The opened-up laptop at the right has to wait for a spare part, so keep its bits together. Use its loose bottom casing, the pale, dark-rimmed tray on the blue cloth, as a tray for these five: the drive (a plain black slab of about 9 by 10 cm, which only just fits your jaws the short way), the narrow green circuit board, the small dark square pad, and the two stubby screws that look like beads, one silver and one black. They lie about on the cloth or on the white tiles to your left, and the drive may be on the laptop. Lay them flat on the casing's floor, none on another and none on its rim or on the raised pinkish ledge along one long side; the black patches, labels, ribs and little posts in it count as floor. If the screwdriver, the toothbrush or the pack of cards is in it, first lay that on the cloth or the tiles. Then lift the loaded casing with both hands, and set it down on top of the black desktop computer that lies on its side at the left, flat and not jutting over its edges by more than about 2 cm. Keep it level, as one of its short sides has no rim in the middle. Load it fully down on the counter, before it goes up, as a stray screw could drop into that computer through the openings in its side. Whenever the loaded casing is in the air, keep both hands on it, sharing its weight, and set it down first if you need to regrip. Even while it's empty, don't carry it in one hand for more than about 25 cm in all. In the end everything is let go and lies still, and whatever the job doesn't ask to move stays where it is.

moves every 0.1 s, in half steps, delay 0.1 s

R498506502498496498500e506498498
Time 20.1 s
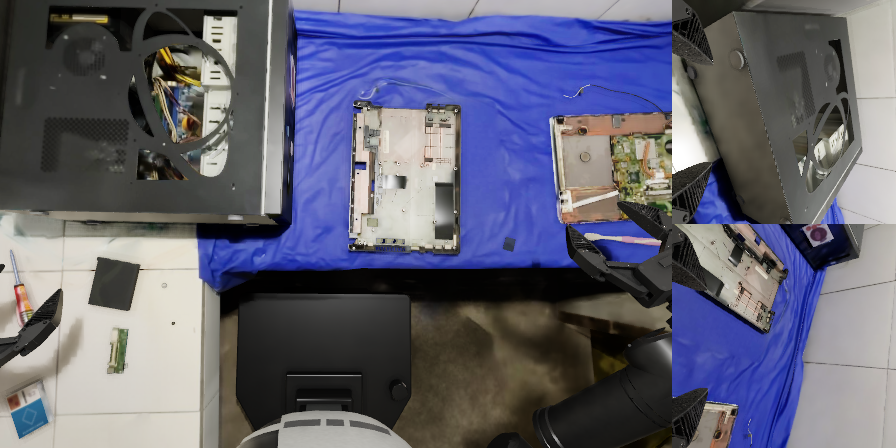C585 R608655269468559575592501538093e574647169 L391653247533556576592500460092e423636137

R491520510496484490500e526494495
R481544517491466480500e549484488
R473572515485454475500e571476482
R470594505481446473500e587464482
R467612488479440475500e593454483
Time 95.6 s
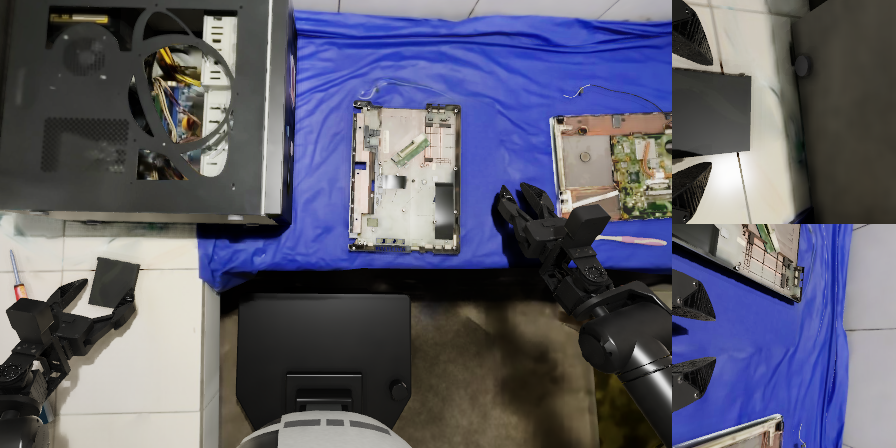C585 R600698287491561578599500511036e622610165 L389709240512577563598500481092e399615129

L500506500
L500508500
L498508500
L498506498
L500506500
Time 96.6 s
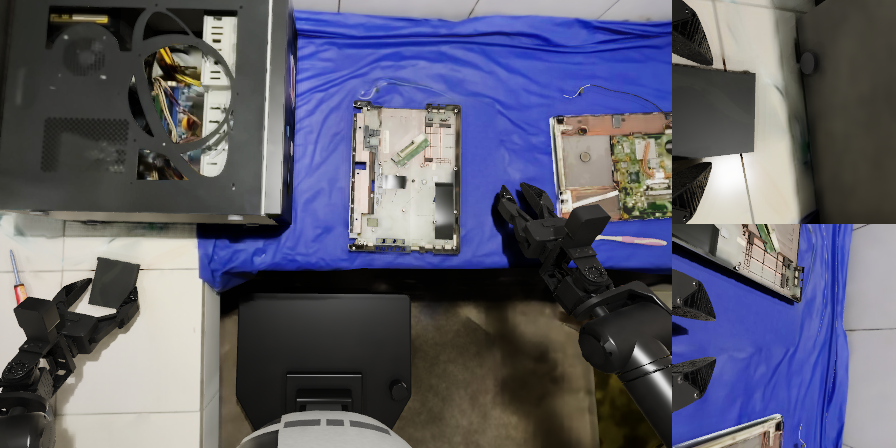C585 R600698287491561578599500511036e622610165 L389712240512577563598500481092e399616130

hold
hold
L500500500500500500460
L500500500500500500460
L500500500500500500460
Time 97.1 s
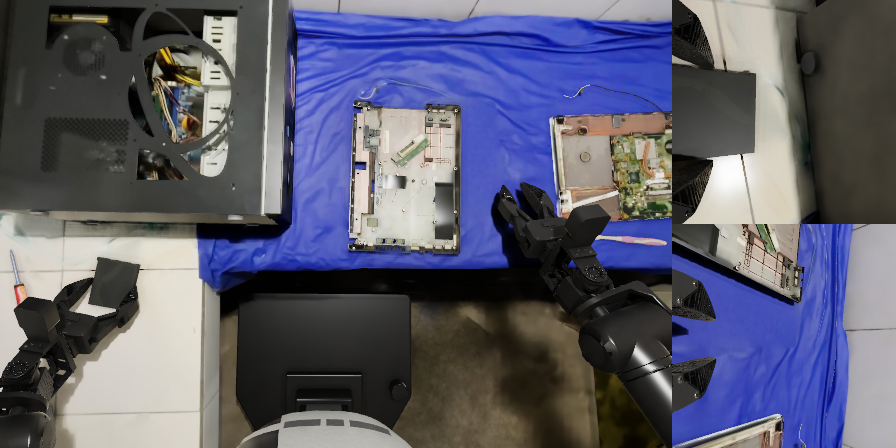C585 R600698287491561578599500511036e622610165 L389712240512577563598500481087e399616130

L500500500500500500460
L500500500500500500460
L500500500500500500460
L500488500
L500476500
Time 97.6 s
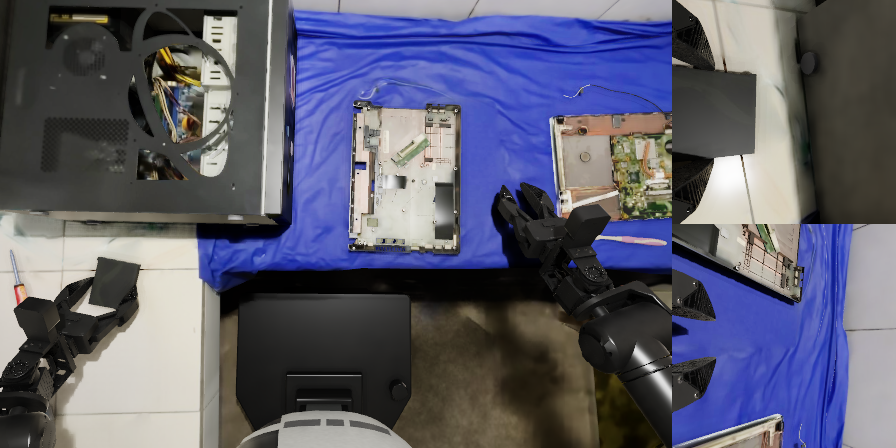C585 R600698287491561578599500511036e622610165 L389712240512577563598500481085e399616130

L500468500
L498466500
L498466500
L498466502
L498468500
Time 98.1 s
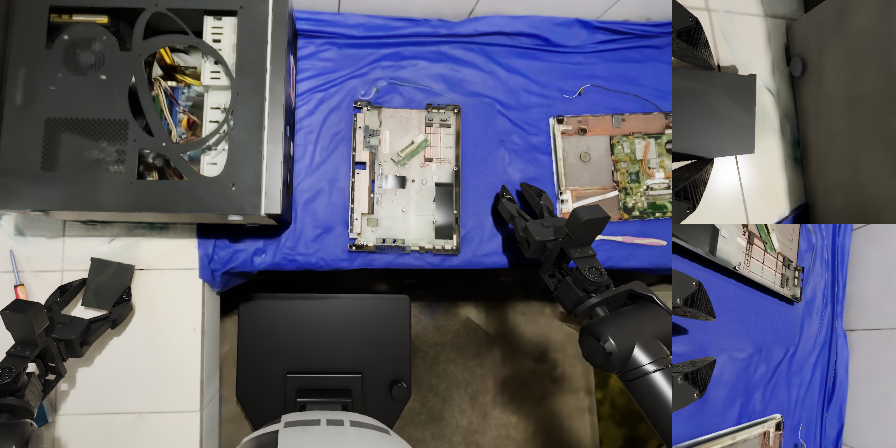C585 R600698287491561578599500511036e622610165 L389705240512577563598500481085e399613128

L498468500
L500478500
L500488502
L500496500
hold
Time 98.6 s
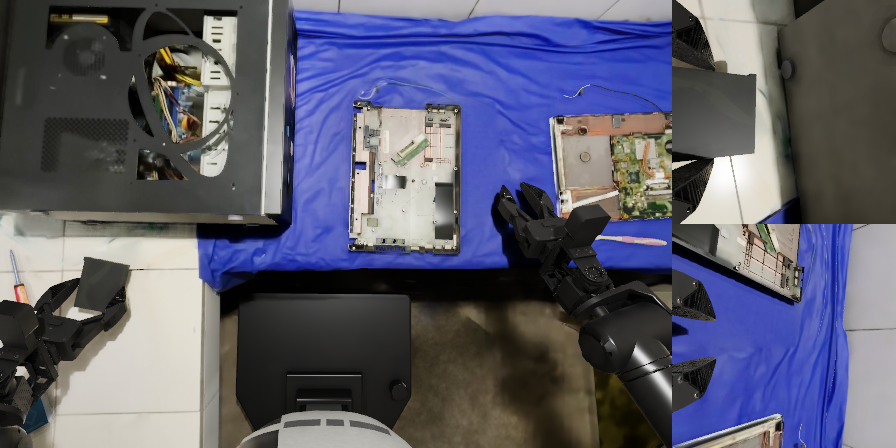C585 R600698287491561578599500511036e622610165 L389701241512577563598500481085e399612127

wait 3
L524500507500500496490e504506502
L595500527501500484490e512528509
L693490555502502468490e527554523
L778464564502508456490e538574536
L823426556504518454490e544582546
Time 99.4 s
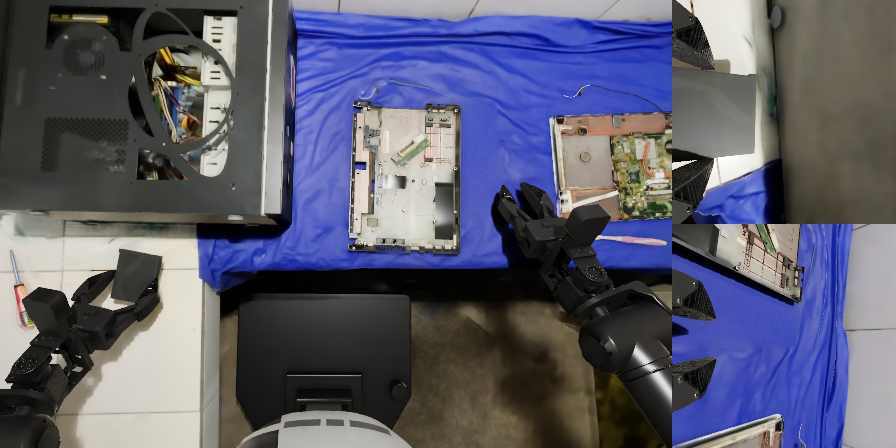C585 R600698287491561578599500511036e622610165 L413700246523575562597486482085e402617129

L706440532505516472490e530550531
L699420510505522476490e530548537
L722402487503528476490e536556546
L737372482509536472490e539556550
L639414481507524486490e524536537
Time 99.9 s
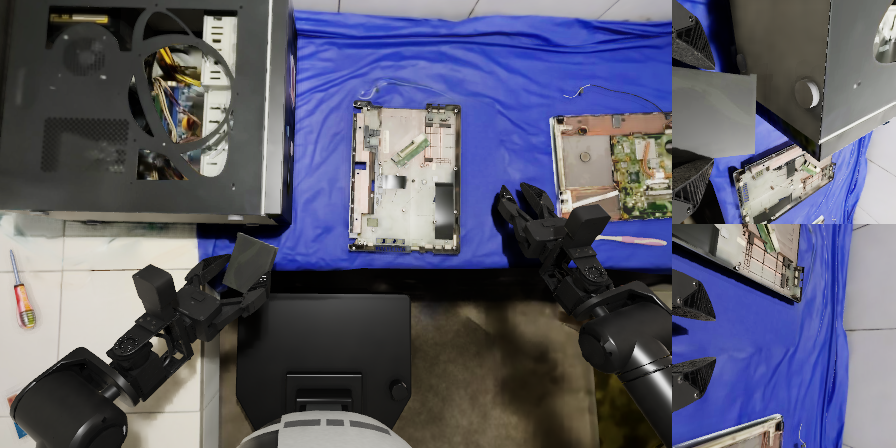C585 R600698287491561578599500511036e622610165 L473680249553564555585461464085e410632138

L556460493506510496490e511514515
L514490499
hold
hold
hold
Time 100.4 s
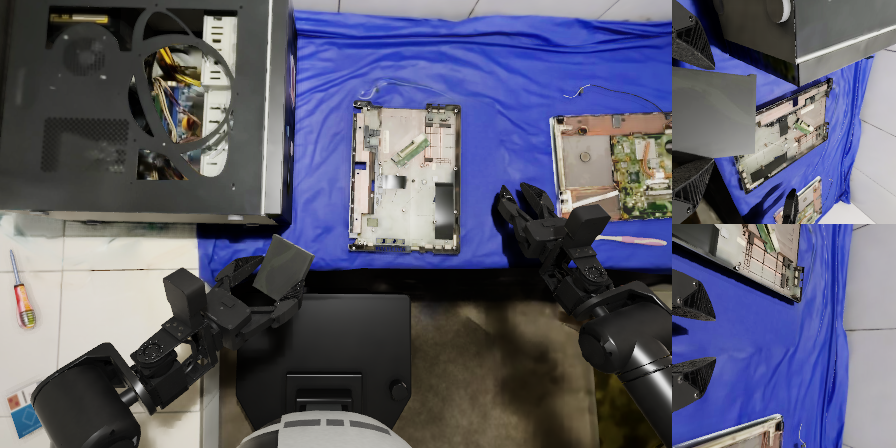C585 R600698287491561578599500511036e622610165 L485672247559561553581460457085e414636143

L508500502500502498490e500502504
L525500511502504494490e505510516
L547500524503508488490e510520532
L572498535503512484490e517532551
L596498541505516482490e522538571
L618494542507522480490e524540587
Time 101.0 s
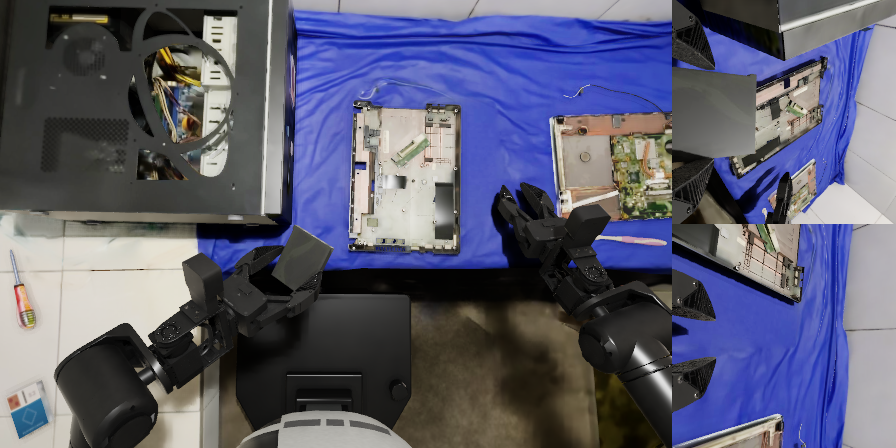C585 R600698287491561578599500511036e622610165 L496672252567554550574454451085e416640151

L638492535507530482490e529538603
L652492531511534485490e532532617
L659492520513540489490e534522626
L658502502514546495490e537512632
L648512497518546501490e537498636
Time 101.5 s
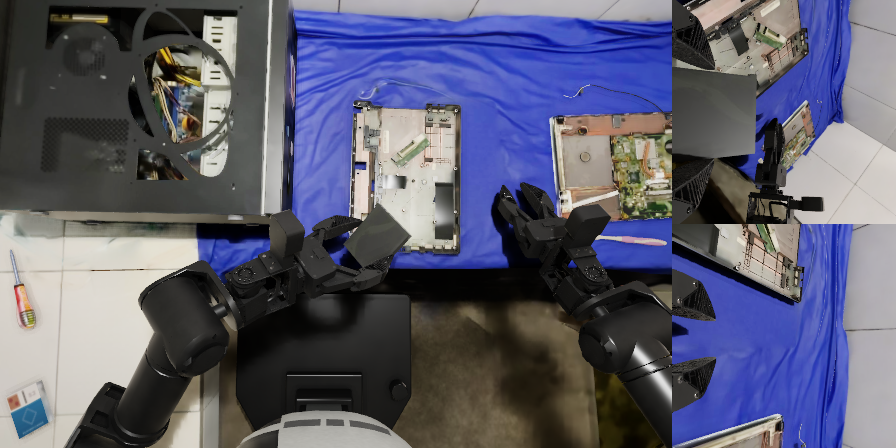C585 R600698287491561578599500511036e622610165 L531670259586541532550451429085e423647177

L630528488520548509490e535484636
L605548483521550519490e535472634
L576562492525546525490e532460631
L544574506528542531490e528450619
L511586519528540535490e525444607
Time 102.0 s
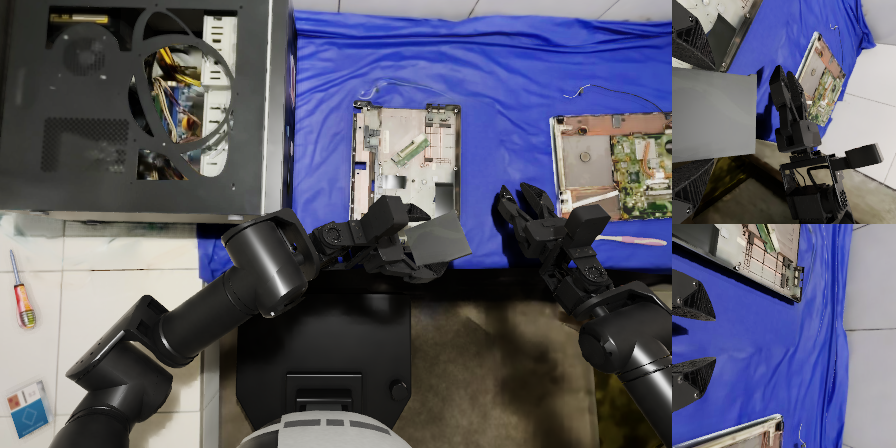C585 R600698287491561578599500511036e622610165 L557680257587548504521471407085e431642209

L488582537528534535490e523440595
L466578550526528535490e518440581
L455566558524522533490e515446565
L451550560519516529490e513454551
L458534550515512521490e510464536
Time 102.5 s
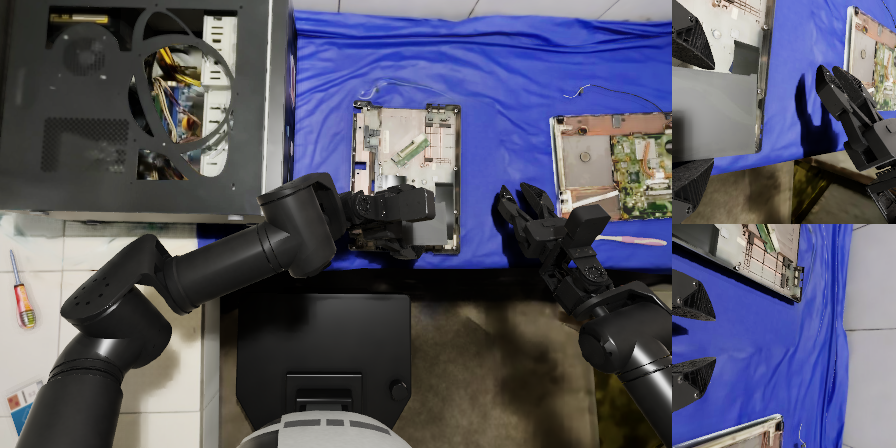C585 R600698287491561578599500511036e622610165 L552698267570571496500494400085e436629229

L474520531511508513490e505478522
L489510513504502506490e502490508
L498502502
hold
L498502504
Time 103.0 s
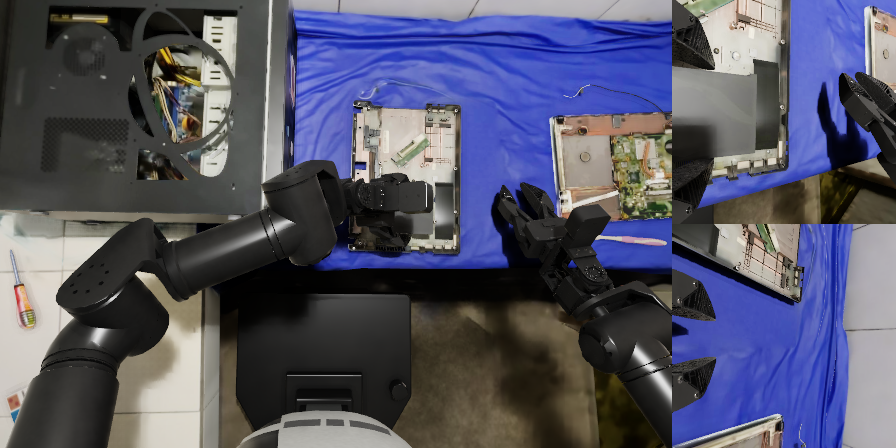C585 R600698287491561578599500511036e622610165 L548701272564577498496500400085e437625233

L498502502
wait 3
L498512502
L498524502
L496534500
L498534498
L498524500498502500490
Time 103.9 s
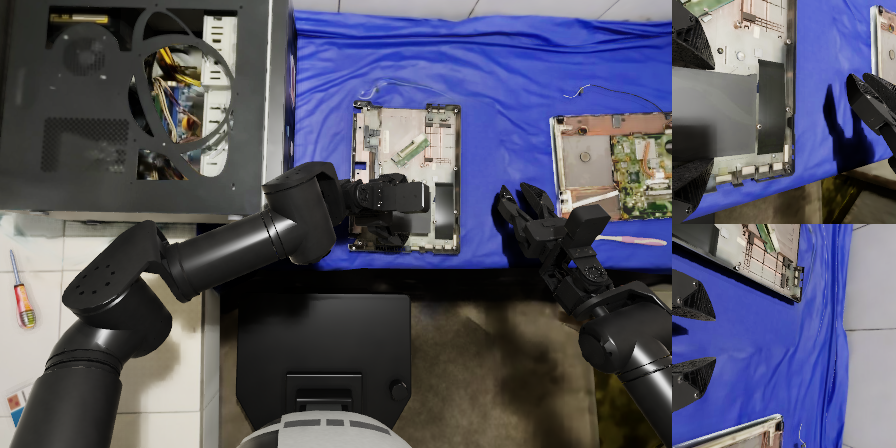C585 R600698287491561578599500511036e622610165 L547706273564577498496500400085e438626233

L498518498
L498516502
L500514500
L500510498
L500504498500500500514
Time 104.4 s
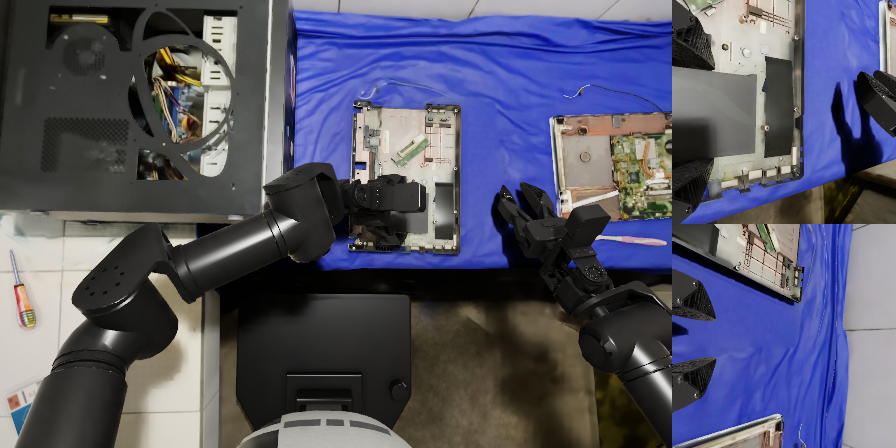C585 R600698287491561578599500511036e622610165 L547709273564577497496500400085e440626232

L500502498500500500507
L500502498500500500506
hold
hold
hold
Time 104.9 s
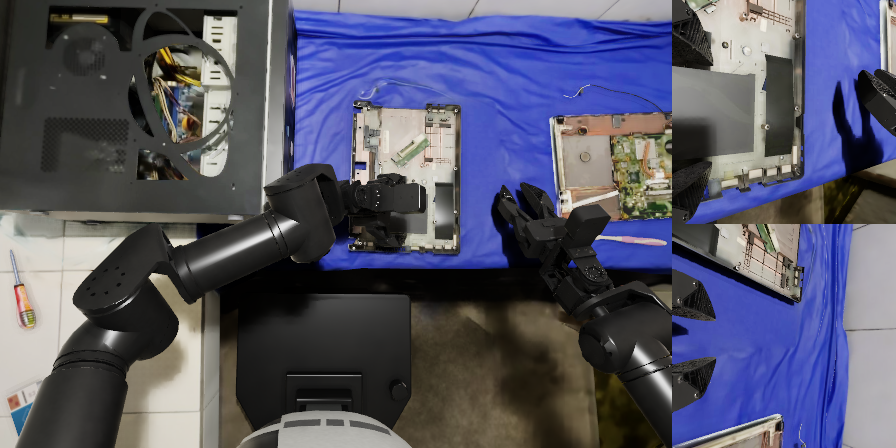C585 R600698287491561578599500511036e622610165 L547710273564577497496500400092e440627232

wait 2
L500488502
L500476502
L500468504
L500474504
L500474504502500500482e491484514
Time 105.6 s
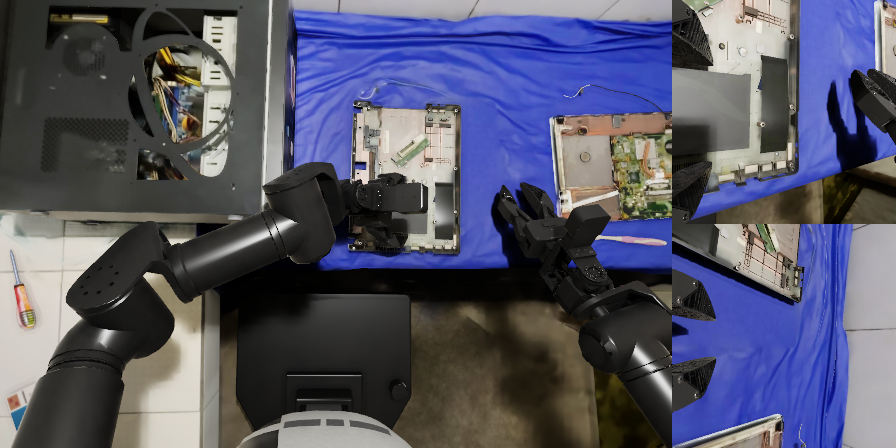C585 R600698287491561578599500511036e622610165 L547706272564577497495500400092e439626233

L498470504500500500482e489482515
L496468504502500502485
L498470502500500500493
L502468502
L498480506
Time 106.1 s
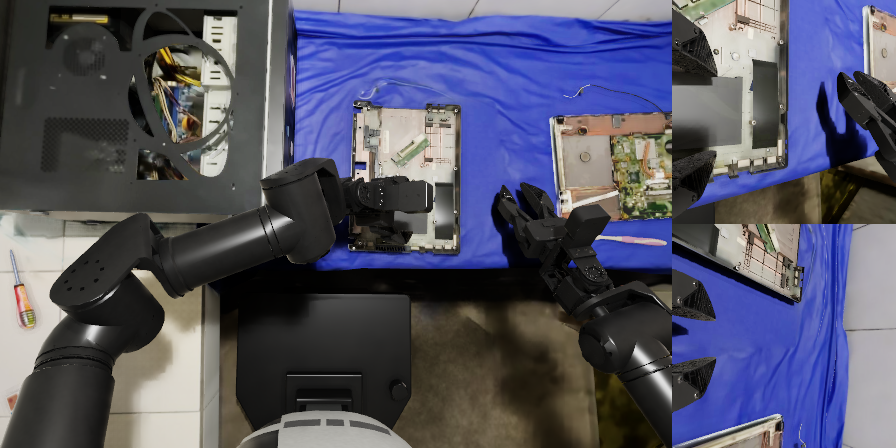C585 R600698287491561578599500511036e622610165 L547700272564577497495500400074e437623235

L500490504
hold
hold
hold
hold
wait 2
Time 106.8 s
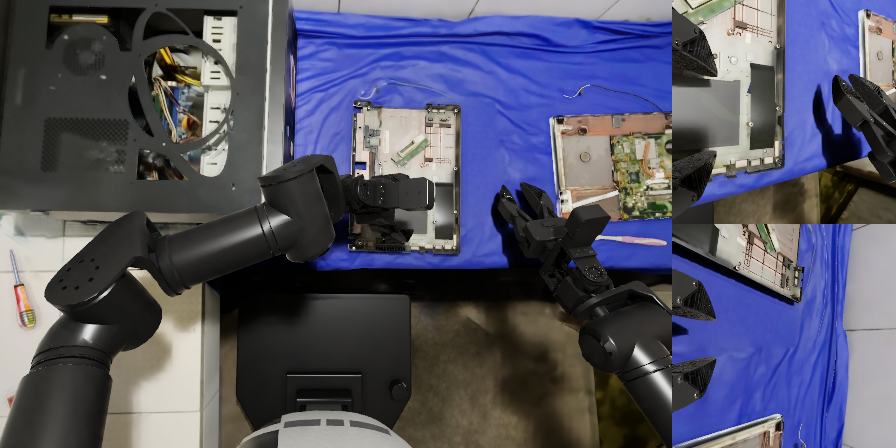C585 R600698287491561578599500511036e622610165 L547698273564577497495500400074e436622235

hold
L502500500e500500500
L508500504502498498500e502502498
L516498507506494494500e502506496
L525498511507490490500e502510492
L531498513509488488500e502512490
L535496516509484486500e503514488
L537494518509480484500e505516486
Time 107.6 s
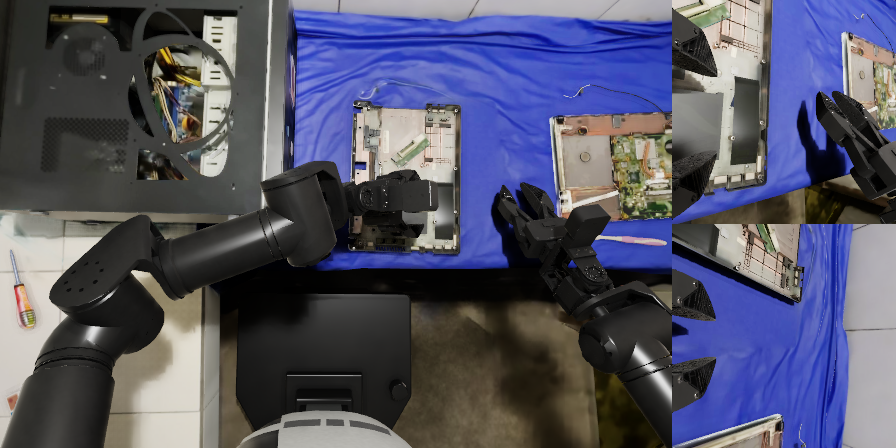C585 R600698287491561578599500511036e622610165 L553696277570571508504507400074e436624234

L535492522511476481500e503518484
L531490526511472479500e503518484
L525488529509468480500e505520482
L518488533509464480500e507520480
L508486534507460480500e507522478
